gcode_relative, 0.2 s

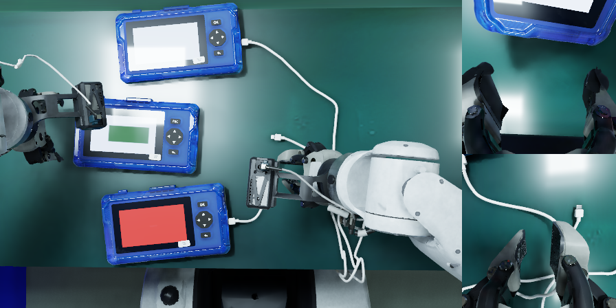R 287 -57 68, 7 48 -87, 100 -8 3, 25. L 354 334 53, -1 -1 -100, -99 -15 1, 81. Camera 299 2 874, 2 4 -100, 0 -100 -4

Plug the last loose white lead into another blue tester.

T1 G91 G1 X6.0 Y-4.3 Z-1.4 A-0.5 B0.7 C-0.4 S26.4
T2 G91 G1 X0.2 Y0.8 Z0.5 A0.3 B0.0 C-0.1 S79.8
